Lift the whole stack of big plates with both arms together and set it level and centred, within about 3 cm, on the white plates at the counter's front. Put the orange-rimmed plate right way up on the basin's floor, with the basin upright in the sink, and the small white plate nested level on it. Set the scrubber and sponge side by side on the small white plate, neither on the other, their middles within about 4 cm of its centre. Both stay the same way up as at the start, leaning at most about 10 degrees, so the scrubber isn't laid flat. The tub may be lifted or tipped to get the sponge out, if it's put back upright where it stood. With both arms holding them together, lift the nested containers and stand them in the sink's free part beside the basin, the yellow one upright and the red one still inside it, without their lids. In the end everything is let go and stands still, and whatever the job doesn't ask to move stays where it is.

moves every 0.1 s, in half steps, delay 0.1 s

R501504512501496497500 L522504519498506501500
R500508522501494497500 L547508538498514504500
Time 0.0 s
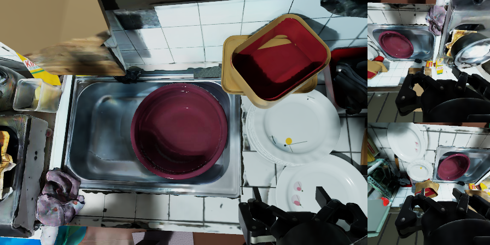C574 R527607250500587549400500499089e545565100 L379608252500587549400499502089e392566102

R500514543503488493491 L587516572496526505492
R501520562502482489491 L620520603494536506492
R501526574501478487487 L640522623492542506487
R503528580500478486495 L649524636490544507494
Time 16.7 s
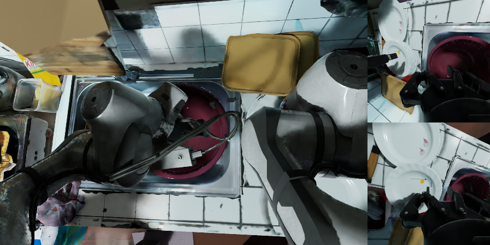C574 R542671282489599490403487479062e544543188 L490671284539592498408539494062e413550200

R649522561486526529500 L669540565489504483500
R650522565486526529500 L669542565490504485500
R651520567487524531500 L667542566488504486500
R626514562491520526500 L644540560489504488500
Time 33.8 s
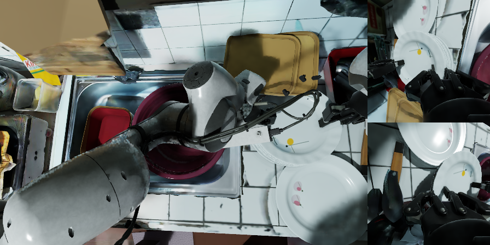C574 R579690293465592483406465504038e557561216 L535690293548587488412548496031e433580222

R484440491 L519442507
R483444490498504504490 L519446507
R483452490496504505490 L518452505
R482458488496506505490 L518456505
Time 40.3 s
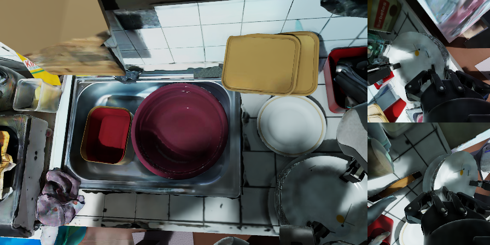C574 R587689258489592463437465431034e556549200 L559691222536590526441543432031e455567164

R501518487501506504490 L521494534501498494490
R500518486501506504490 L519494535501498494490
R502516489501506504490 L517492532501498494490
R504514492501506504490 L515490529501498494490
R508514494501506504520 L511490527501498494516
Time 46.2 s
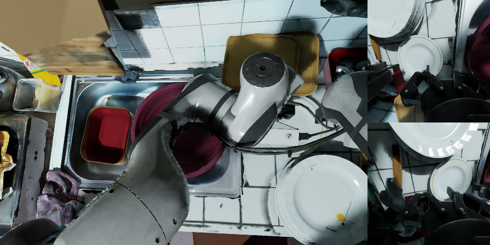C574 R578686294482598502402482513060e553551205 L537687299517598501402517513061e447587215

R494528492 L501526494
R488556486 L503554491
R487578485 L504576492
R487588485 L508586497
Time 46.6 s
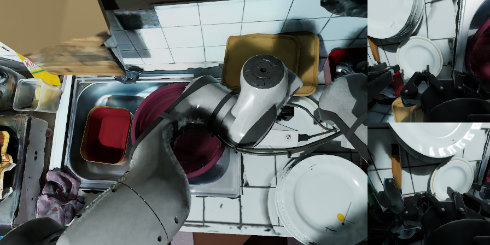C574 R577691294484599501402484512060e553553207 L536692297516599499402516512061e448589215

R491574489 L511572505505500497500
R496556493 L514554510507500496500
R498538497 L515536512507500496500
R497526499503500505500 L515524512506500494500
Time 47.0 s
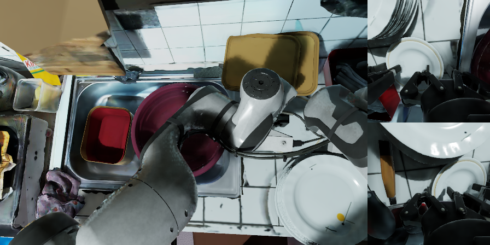C574 R576701292485599500402485513060e553557212 L536701296515599499402515512061e449594216

R500500500500500500500 L500500500500500500500
R500500500
hold
hold
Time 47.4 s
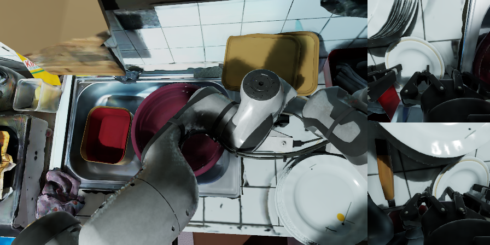C574 R576702292485599500402485514060e554557213 L537702297516599499402516512061e449594216

hold
R497506499502498503478 L507506507503500498478
R496510501503498505478 L516512513505500497478
R490510499503498505480 L521514513504500495481
R483512497503498505490 L523518509505500497491
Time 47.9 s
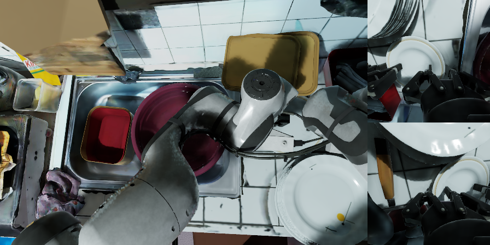C574 R576702293484599501402485514045e554557213 L538701297516599500402516512043e449595216

R485514496502496503493 L519520507
R482514495502494503494 L518520505
R482514495502494503494 L519520504
R482514495502494503490 L519520504
R482514495502494503490 L519520504
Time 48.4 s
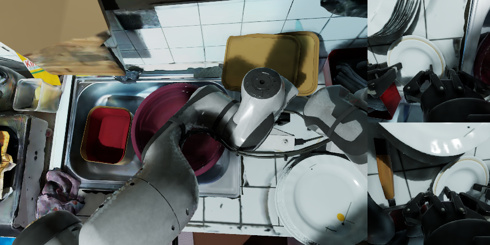C574 R576702293484599501402484515044e554557213 L538701298516599500402516512042e449595216

R482514495502494503490 L519520504
R482514495502494503490 L519520504
R482514495502494503490 L519520504
R482514495502494503490 L519520504
R482514495502494503490 L519520504
R482514495502494503490 L518520502
R482514495502494503490 L518520502
R482514495502494503490 L518520502
R479506497502494503490 L513510505
R476498500502494503490 L507500507
R471488500502494503490 L503488508
R467478498502494503490 L498476508
R459464496502494503490 L492462506
R452450494502494503495 L486450500
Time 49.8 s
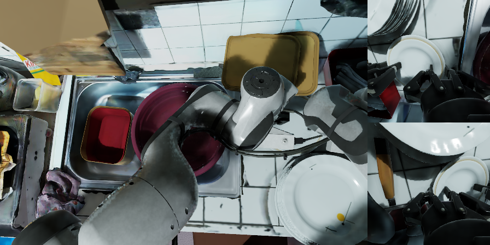C574 R576701294484599502402484515038e553557212 L536700299516599501402516511038e449594217

R439438488501494504500 L482436491502504496500
R432430481499496506500 L476426482502504496500
R441438477 L483434478502504496500
R450448476 L493448476501506494500
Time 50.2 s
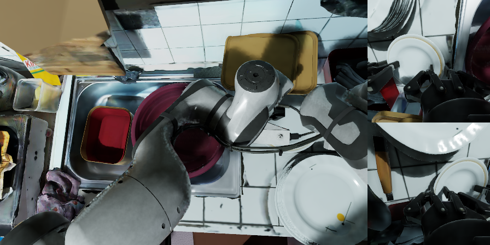C574 R572696295484599503402484513038e552555210 L532695301515599502402515510039e447590216

R462462475 L503462476501506494500
R467472476 L509474477501506494500
R469478480 L513480479501506494500
R472478480 L514480481501506494500
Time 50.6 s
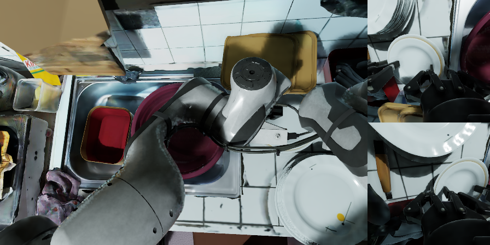C574 R571694294484599503402484513038e551553208 L531692300515599501402515511039e446587216

R474478483 L515480483501504494500
R476480490 L519482485501502494500
R478486493 L520488487501502494500
R479490495 L519492489501502494500
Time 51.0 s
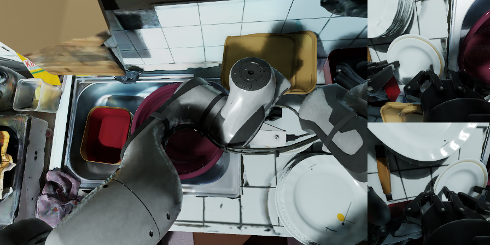C574 R570692293483599502402483513038e551552206 L530691299515599501402515512039e445585215

R481492496 L520492491501502494500
R481490496 L520492491503502493500
R482490498 L522492493503502493500
R482490498 L522492493503500493500
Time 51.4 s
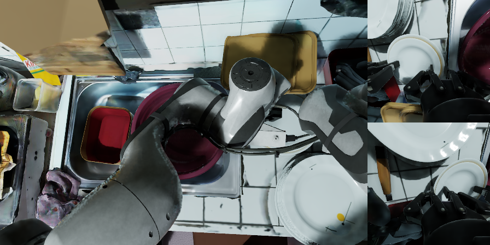C574 R569692292483599502402483513038e551552206 L530691299515599501402514513039e445584215

R483490500 L522492493501500494500
R481492501 L522492493501500494500
R481492501 L523494494501500494500
R481492501 L522494493501500494500
R481492501 L522494493501500494500
R481494501 L522494493501500494500
R481494501 L522494493501500494500
R468490492 L505492489501502494500
R455488487501502502500 L487488485503502493500
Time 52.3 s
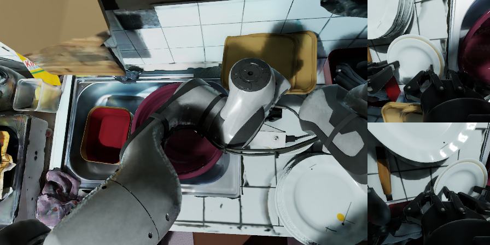C574 R569692292483599502402483513038e551551206 L530691298515599501402515513039e445583215

R427484477503504501500 L458484477503504493500
R403480471503506501500 L436480473503506493500
R381480474504506499500 L413476474503506493500
R367480478506506501500 L400476476503506493500
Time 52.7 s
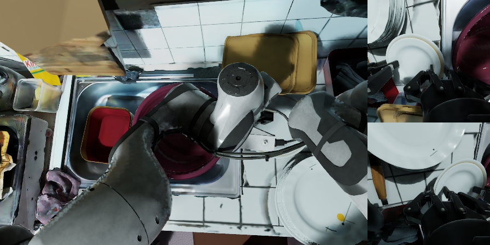C574 R562691289483599501403483515038e549550203 L522691297514599502402514515039e442578213

R360484488506506501500 L390478480502506492500
R357486495506506501500 L386480480500506493500
R359490501507508500500 L385484483499506491500
R360492507506508498500 L386486485499506491500
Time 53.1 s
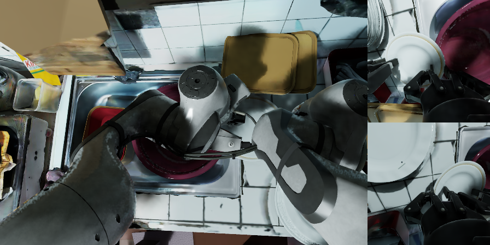C574 R542690285483598501403483518038e544547199 L503689297514599502403513519039e433568211

R362496510506508498500 L388490488499504491500
R366498515507506500500 L390492490499504491500
R368504522507506500500 L391498492499504491500
R369508528507506500500 L393502495500502493500
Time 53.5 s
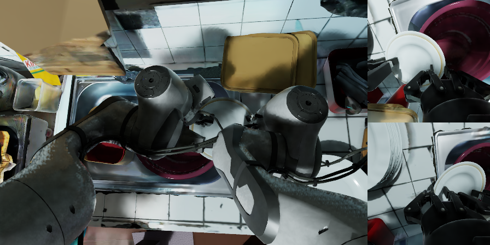C574 R521690284483599501404483521038e538547197 L483690298515599501404514522039e425561211

R371518534507506500500 L392506498500502493500
R370526544507504500500 L390510502500502493500
R379536550507504500500 L396516503500500493500
R385542555507504500500 L402522505
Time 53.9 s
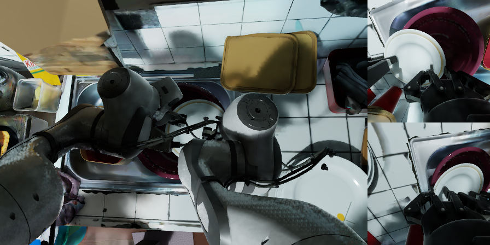C574 R501690283483599502404483522038e533548198 L465692299515599501404515525039e417558211

R414558555507504500500 L428536505
R439570556506504501500 L453548502
R467582556506504501500 L482564502
R484590554506502501500 L499578506
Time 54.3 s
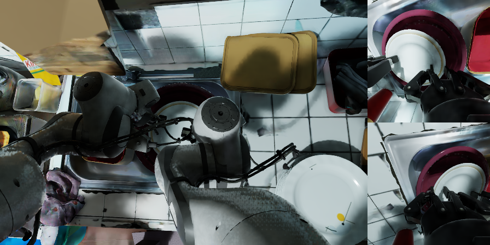C574 R488697284484599502404484523038e527552204 L452697300516599501404515525039e413558213

R491594554508502502500 L507588507
R490594553507502503500 L508594512
R486592551508502504500 L508594516
R486592551508502504500 L509594520
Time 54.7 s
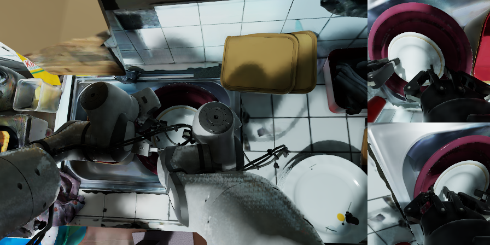C574 R488709285485599502404486524038e523559212 L450708298516599501404515525039e414563218

R486576551506502501500 L510578522500498500500
R488562547505500497500 L512564521501498504500
R490548546504500492500 L513548520501498509500
R491544540504500488500 L510548508500500514500
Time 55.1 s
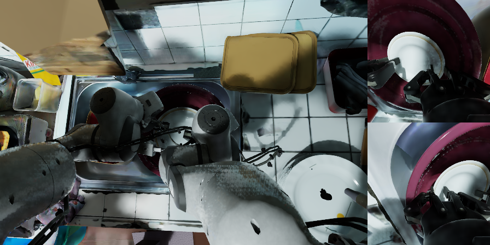C574 R488718287487599502404487524038e520566217 L450716301515599503404514525039e417569223

R491540537503500491500 L509546503499498513500
R492534534503500493500 L510540501499498510500
R494522531503500498506 L508530497499498506506
R495514525503500498506 L506522494499498506506
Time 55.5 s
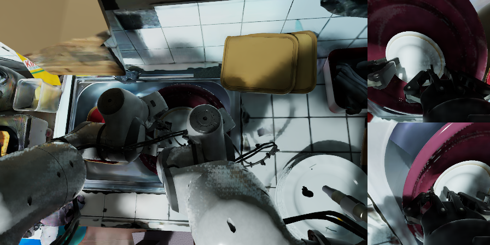C574 R488721287492600501403492524038e517568217 L450718301511599504404509526039e420570223

R497508521503500498512 L502516489497498507513
R502504518502500496507 L496508491499496506508
R511506517502500496505 L485508496499496506507
R522508514 L474508501499496506500
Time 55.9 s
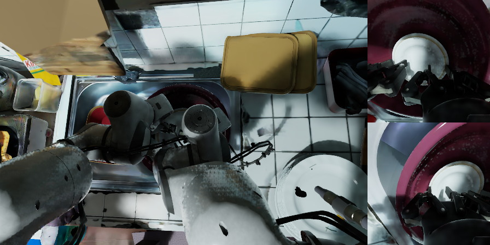C574 R484720287492600502403492523051e515568217 L454719299511599504404509527052e422571222

R526510514 L469506504499494506500
R527510515 L469506504499494506500
R526510514 L469506504499494506500
R526510514 L469506504499494506500
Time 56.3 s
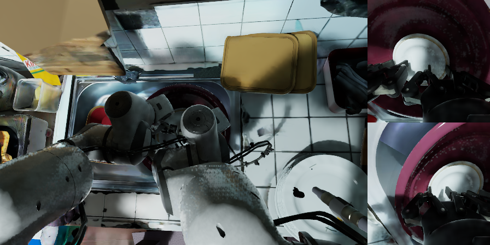C574 R485720288492600502403492523050e515568217 L454719299510599504404509527052e422571222

R519510511 L473506503499496506500
R513510508 L484504501
R505510504 L494504499
R502510503 L499504498
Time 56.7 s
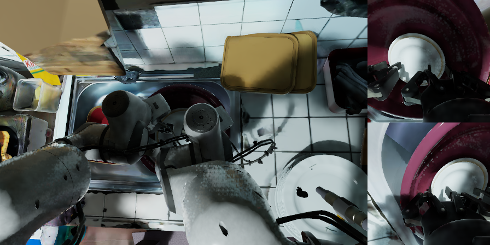C574 R487720289493600503403493524050e515568217 L450719300508600504403507525052e421571222

R499508503 L499504498
R499504503
hold
hold
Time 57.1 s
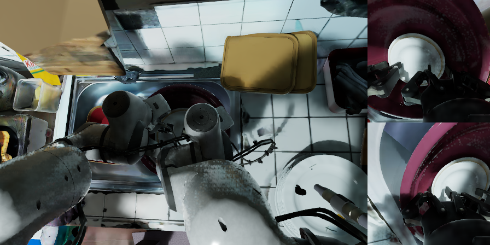C574 R488721289494600502403493524050e515569218 L450719300508600504403507525052e422571222

hold
hold
hold
hold
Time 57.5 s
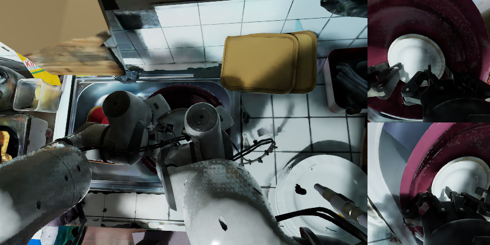C574 R488721289494600502403493524050e515569218 L450719299508600503403507525052e422571222

hold
hold
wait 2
R498464501 L502468503
R496430501 L504432502
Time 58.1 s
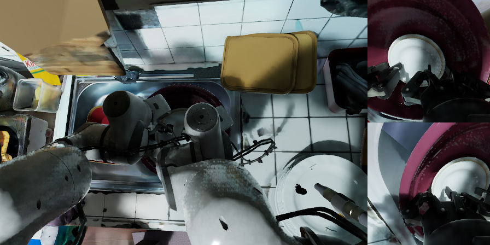C574 R487721289493600502403493524050e516568217 L450719299508600503403507525052e422570222

R496398501 L507400503
R497374499 L511374498
R513372494499504498505 L504376502506510501500
R526378485498506497505 L493392504512520507500
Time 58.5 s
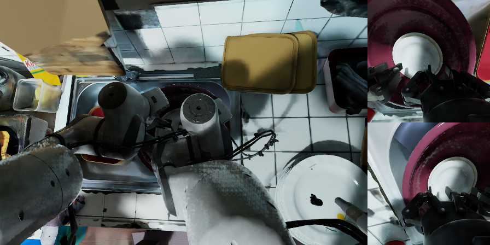C574 R486709292492600502403492522051e518563213 L450709302507600503403506525052e421566218

R549392477496506498514 L474424515519534514507
R567402474493508497510 L462450526525546519507
R579410474493508497518 L456468535529556522510
R583412476492508498509 L455476545533562521505
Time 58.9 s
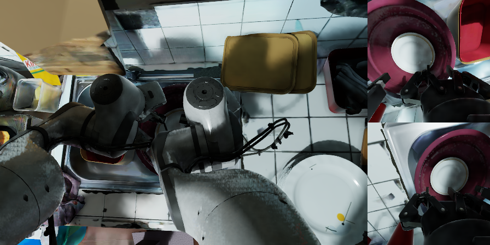C574 R492694292493600500403493525065e523554205 L446699307499599511409494541059e419561213

R585416476492508498518 L458476545534564523508
R585418479493506500509 L461476543536566521500
R587422482493506500513 L465476538533566524506
R588426484493504500505 L469478533531566525500
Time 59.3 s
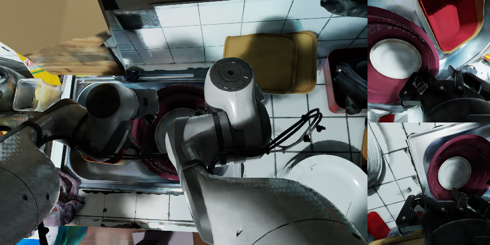C574 R505682292495600496405496530084e530549199 L437696315491595528427474564068e420560213

R592432486493502500500 L475478527529566529500
R594434490493502500500 L480480523526566531500
R596440496494502502500 L484480516525566534500
R598442502494502502500 L487480513523566535500
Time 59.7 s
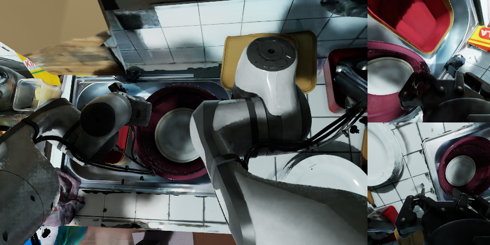C574 R520672291495600492406498533089e536546195 L430693320486589544456454577071e424561211

R599444508494502502500 L487480509523566535500
R600446510493502500500 L486482507523566535500
R583454509493500500500 L489488505520558530500
R564462510 L492494503517548525500
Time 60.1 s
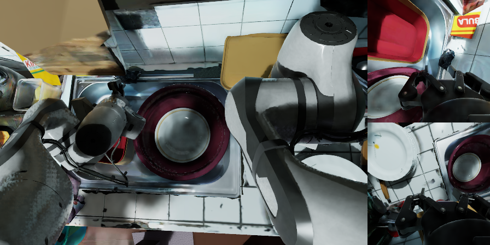C574 R537664292495599489407500536089e540544192 L425689323486580559491440580071e434566208

R533476507 L502500499510532515500
R509486503 L507502496504522507500
R497494502 L512502492501514502500
R493498500 L512498492502510499500
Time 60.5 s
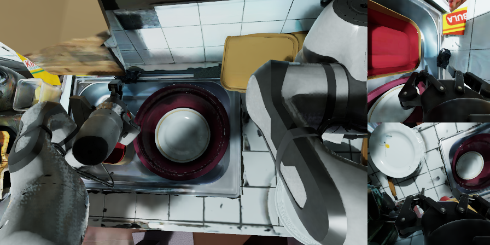C574 R544661293495599487407500537089e542544193 L423689324487576564507436577071e442571207

R493498500 L513496494501508497500
R494498502 L513496494502508496500
R494498502 L509500492501506497500
R494498502 L504502492
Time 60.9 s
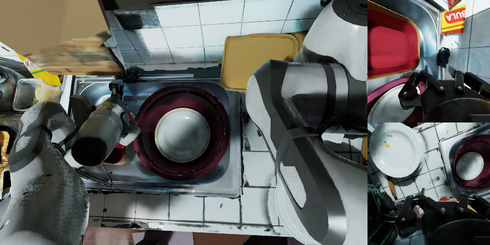C574 R543661293495599487407500536089e542544193 L425688324489575565510436576071e442571207

R496498501 L501502494
hold
hold
hold
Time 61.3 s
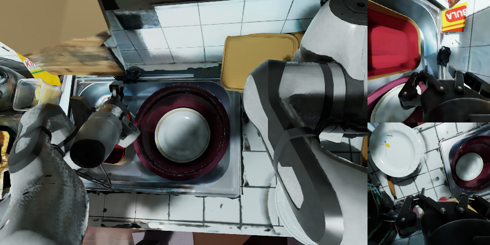C574 R543660293496599487406500535089e541544192 L425689323490575565510436576071e442571207

hold
hold
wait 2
L496514527506500501495
L494528552511500505495
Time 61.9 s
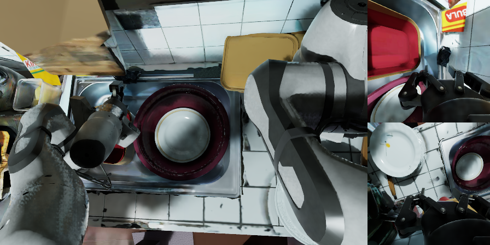C574 R543660293496599487406500535089e541544192 L425688324490575565510436576070e442572207

L491542576513500505493
L490552593514502507500
L490552596512502507500
L490546596508502504500
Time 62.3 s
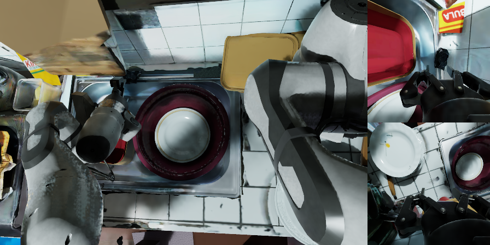C574 R543660293495599487406500535089e541544192 L423691331488572569511432573062e445579211

L491538590
L493530587
L494526574
L498524562
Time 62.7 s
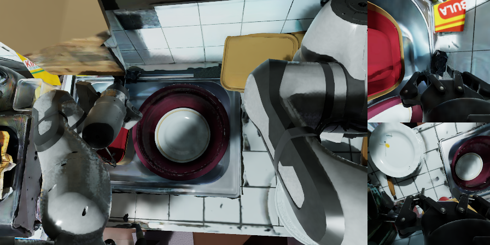C574 R543660293495599487406500535089e541544192 L421695343488569571512430570062e443587218

L501530545498500501488
L502534532498500504488
L501534523496500505479
L500532517496500505488
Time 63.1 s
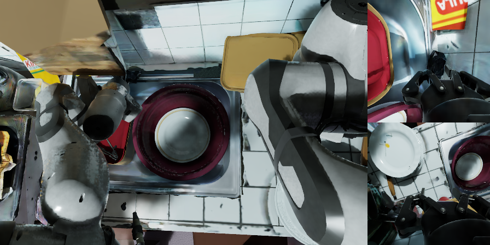C574 R543660293495599487406500535089e541544192 L422697347489569572511429570050e441590222

L498526516497500502460
L497520521498500504461
L498520523499500503462
L498514523499500503472e491514516
